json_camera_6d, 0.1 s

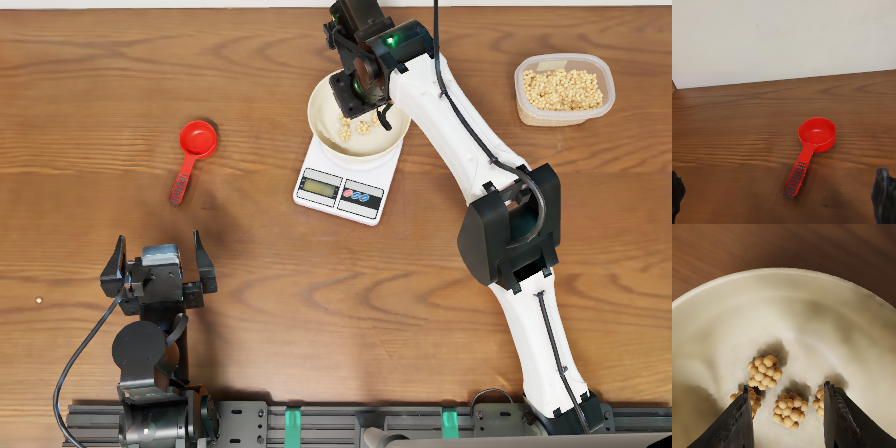R 34 -204 899, -15 -1 99, 90 -41 13, 31. L -239 25 761, -17 -88 44, 98 -9 20, 90. Camera 905, -1 -32 -95
{"right": {"position": [0.034, -0.204, 0.899], "rotation": [-0.406, -0.911, -0.069, 0.902, -0.411, 0.128], "gripper": 0.031}, "left": {"position": [-0.239, 0.025, 0.761], "rotation": [0.140, -0.460, -0.877, 0.975, -0.089, 0.202], "gripper": 0.090}}

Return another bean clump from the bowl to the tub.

{"right": {"position": [0.029, -0.187, 0.920], "rotation": [-0.421, -0.907, -0.022, 0.899, -0.421, 0.126], "gripper": 0.031}, "left": {"position": [-0.239, 0.025, 0.761], "rotation": [0.139, -0.459, -0.877, 0.975, -0.089, 0.201], "gripper": 0.090}}
